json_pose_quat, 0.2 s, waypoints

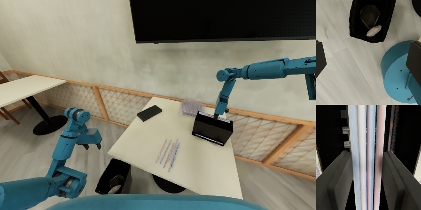R 609 -388 199, 0 0 -100, -89 46 0, 24. L 466 424 52, 1 0 -100, 2 -100 0, 72. Base. Camera 57 0 684, 82 1 -58, 1 -100 0
{"right": {"position": [0.609, -0.388, 0.199], "rotation": [0.001, -0.520, 0.854, -0.001], "gripper": 0.024}, "left": {"position": [0.466, 0.424, 0.052], "rotation": [0.002, 1.000, 0.011, 0.006], "gripper": 0.072}, "base": [0.000, 0.000, 0.000]}

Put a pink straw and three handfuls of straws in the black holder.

{"right": {"position": [0.610, -0.386, 0.200], "rotation": [0.002, -0.522, 0.853, -0.001], "gripper": 0.021}, "left": {"rotation": [0.002, 1.000, 0.011, 0.007]}}
